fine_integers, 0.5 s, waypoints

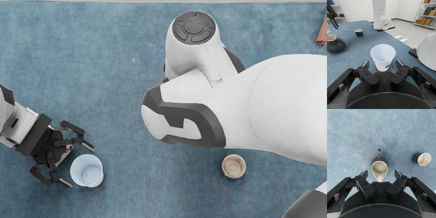R 373 -59 101, 0 0 -100, -87 -49 0, 85. L 228 180 50, -41 -73 -55, -87 49 0, 85. Camera 38 -10 1006, 33 0 -94, -1 -100 0
37267,-5905,10102,-27109,15874,73,8474,22795,18042,4990,11211,-19066,6064,8466

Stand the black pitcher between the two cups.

38068,-5895,7550,-27143,15818,-72,8492,24477,21123,8064,11007,-18894,6078,8478
